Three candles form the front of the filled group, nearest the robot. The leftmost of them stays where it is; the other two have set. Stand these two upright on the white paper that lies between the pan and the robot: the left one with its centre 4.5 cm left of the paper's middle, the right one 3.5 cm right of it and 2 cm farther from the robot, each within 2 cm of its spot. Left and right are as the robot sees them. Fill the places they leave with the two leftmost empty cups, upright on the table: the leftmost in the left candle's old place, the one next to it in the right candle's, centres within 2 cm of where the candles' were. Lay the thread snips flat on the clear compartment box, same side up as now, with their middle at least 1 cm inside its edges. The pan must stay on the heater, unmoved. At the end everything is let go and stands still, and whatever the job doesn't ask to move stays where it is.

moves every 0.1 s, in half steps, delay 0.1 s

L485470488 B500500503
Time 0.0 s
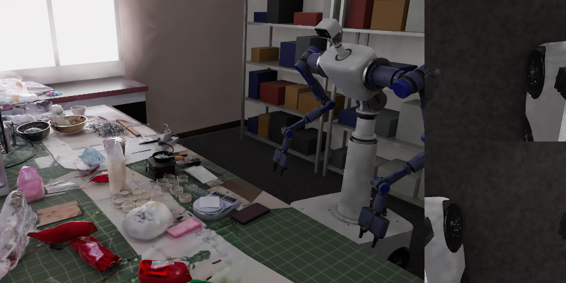C520 R612777854477597494466498594082e697661888 L692779655482598493466501594082e775660682 E500541

L463438484
L454422476
L450416473
L449414472
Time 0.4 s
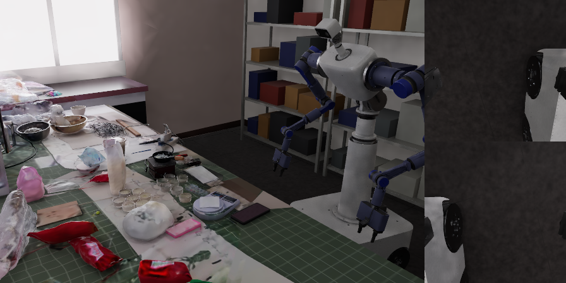C520 R612777853477597493466498594082e697661888 L685764649482598492464501593082e775660678 E500541

L449412472
L447412471
L445414470
L442418467
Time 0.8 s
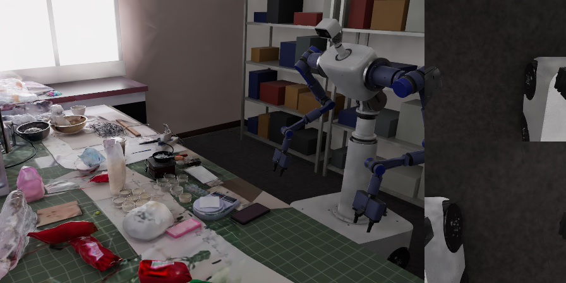C520 R612777853477597493466498594082e697661888 L674745641482598493464501593082e770664671 E500541

L441420465
L435422462
L431424461
L431428457499500502500
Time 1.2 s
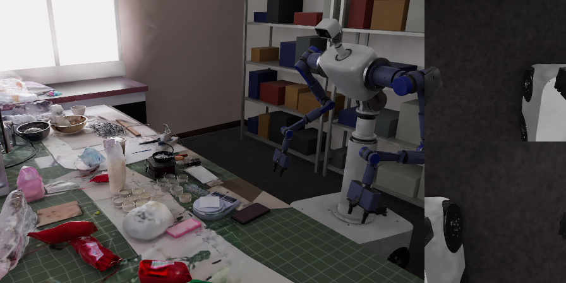C520 R612777853477597493466498594082e697661888 L662728633483598493465500594082e757669662 E500541

L429432456499498502500
L423436454
L422438451500498504500
L422440451
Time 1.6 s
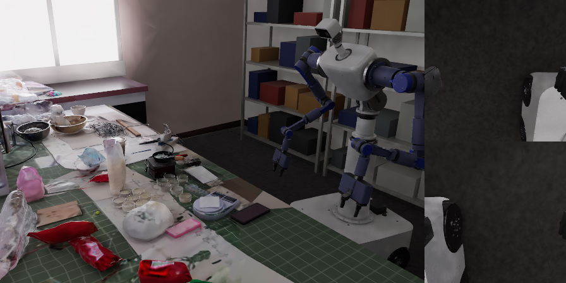C520 R612777853477597493466498594082e697661888 L648714622482598492463500593082e738672651 E500541

L420442450499498502500
L420442450
L420440450499498502500
L422442451
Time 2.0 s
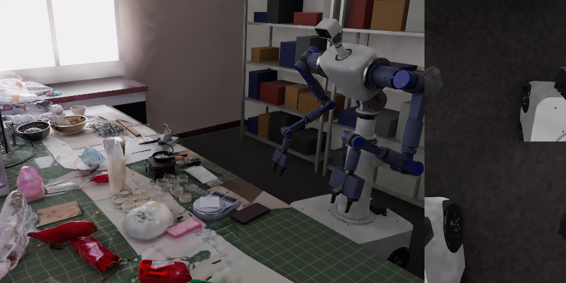C520 R612777853477597493466498594082e697661888 L632702610483598492460501592082e718671641 E500541

L420442450499500504500
L420440450499498504500
L420440450
L420440450499500502500
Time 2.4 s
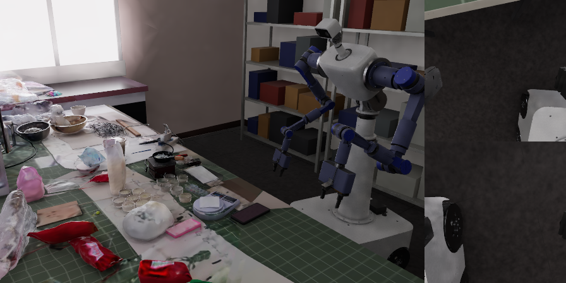C520 R612777853477597493466498594082e697661888 L617690598482598492458500591082e699663632 E500541

L420440450499498502500
L420440450
L422440451499500502500
L429446456
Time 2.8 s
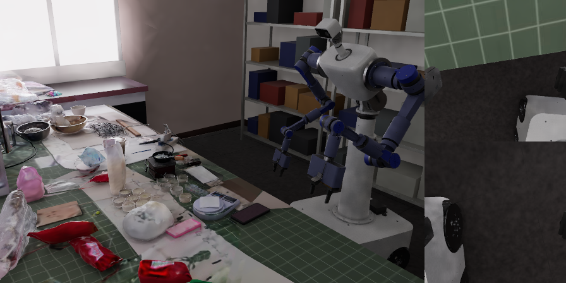C520 R612777853477597493466498594082e697661888 L602678586483598492455500590082e683653624 E500541

L433450462499498502500
L460472481
L485492499
L493502506
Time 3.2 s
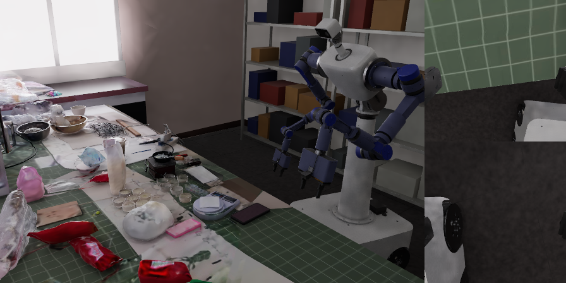C520 R612777853477597493466498594082e697661887 L594671581482598491454500589082e673644620 E500541

L493502506
L494502504
L494502504
L497502503
hold
B505501496
B510502492
B514504489
B517505488
B518505486
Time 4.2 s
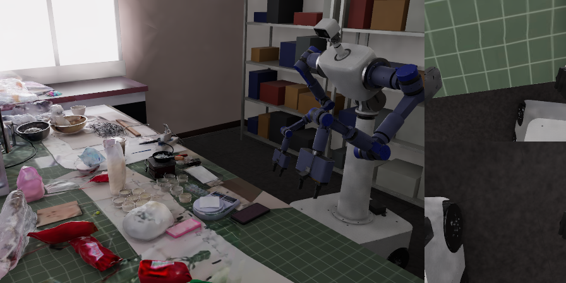C520 R610777853477597494467498594082e696661886 L589672581482598491456500590082e670644620 E500541

B518505486
B518505486
B518506485
B518506485
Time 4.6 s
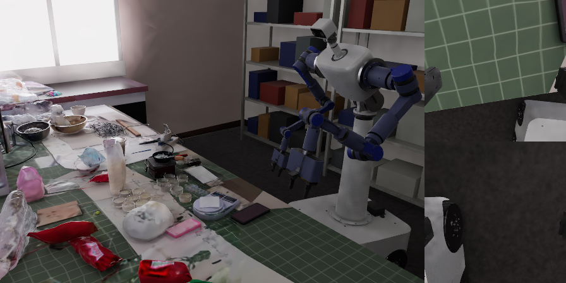C520 R609777853477597494469498595082e695661884 L580672582482598492458500591082e662644618 E500541

B518506485
B518505486
B518505486
B518505486
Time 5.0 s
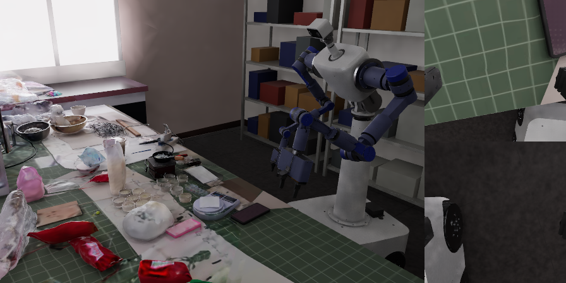C520 R607777853477597495472498596082e695661881 L570672583482598492461500592082e653644617 E500541

B518506486
B518506485
B518506485
B518505486
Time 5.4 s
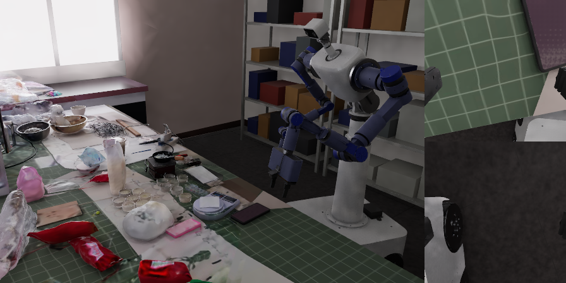C520 R605777853477597496475498597082e693661879 L561672584481598493463500593082e645644616 E500541

B518505486
B518505486
B518506485
B518506485
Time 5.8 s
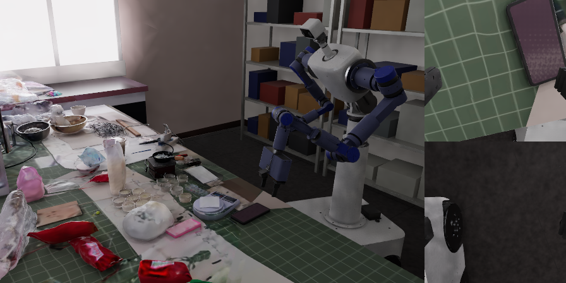C520 R603777854477597496477498597082e692661877 L552672585481598493466500594082e636644615 E500541

B518506485
B518505486
B518505486
B518505486
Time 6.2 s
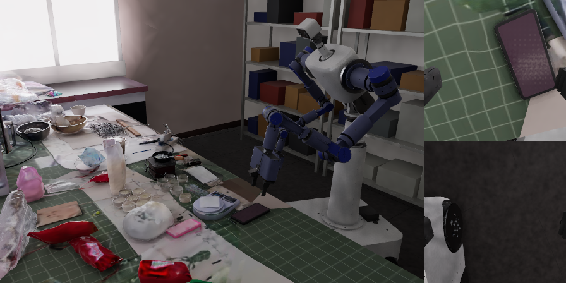C520 R601777854477597497480498598082e691661874 L543672587481598494469500595082e628644614 E500541

B518506486
B518506485
B518506485
B518506486
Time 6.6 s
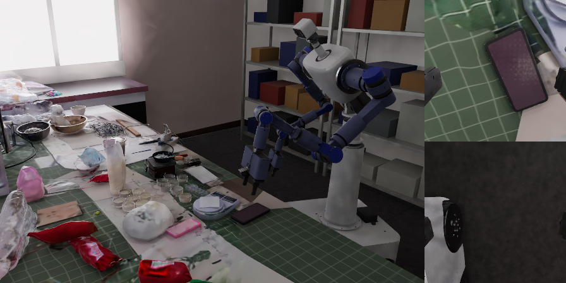C520 R600777854477597498483498599082e690661872 L533672589481598494471500596082e619644614 E500541

B518505486
B518505486
B518505486
B518506485
